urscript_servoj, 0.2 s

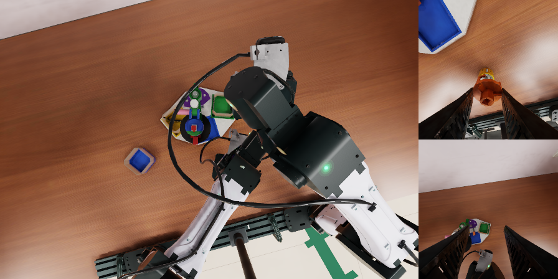R joints 31 101 124 -77 24 33, 379 -96 361, 67 -8 -74, -16 -99 -3, 59. L joints -53 109 79 -61 1 -28, 202 -29 70, -1 -1 -100, -43 -90 1, 45. Camera 263 22 888, 4 -1 -100, -26 -97 0
servoj([0.5350, 1.7632, 2.1598, -1.3490, 0.4115, 0.5771]) # right
rq_move(95) # right
servoj([-0.9322, 1.9076, 1.3709, -1.0594, 0.0203, -0.4857]) # left
rq_move(132) # left

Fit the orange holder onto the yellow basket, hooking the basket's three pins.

rq_move(93) # right
servoj([-0.9286, 1.9089, 1.3391, -1.0426, 0.0120, -0.4807]) # left
rq_move(162) # left
